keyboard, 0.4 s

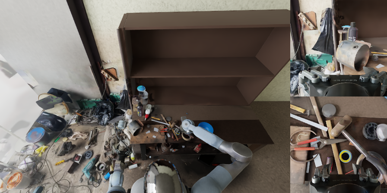R 319 1196 587, -4 96 27, 100 2 7, 56. L -181 1165 461, 9 25 96, 100 1 -9, 103. Camera 1283, 0 75 66, 100 0 0

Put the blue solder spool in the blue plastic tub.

R> d4 f2 w8 k4 x1
